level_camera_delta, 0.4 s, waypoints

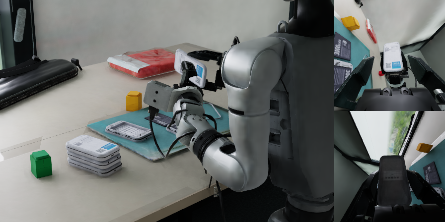R 56 411 1315, -97 -13 23, -8 97 22, 60. L 34 420 1251, -11 -14 98, 22 -97 -12, 75. Camera 550, 0 37 93, 100 0 0

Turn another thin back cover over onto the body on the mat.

R498496496496497507489 L510493507507503494501
